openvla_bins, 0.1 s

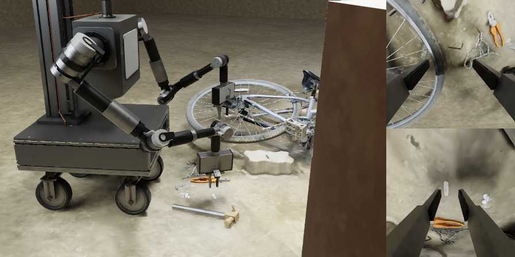R 92 252 1909, -2 90 44, -97 10 -23, 26. L 159 -71 2232, 2 93 36, -59 30 -75, 67. Camera 970, 0 -94 -34

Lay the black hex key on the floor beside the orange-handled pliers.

124 127 111 128 128 128 83 127 137 130 127 150 136 180
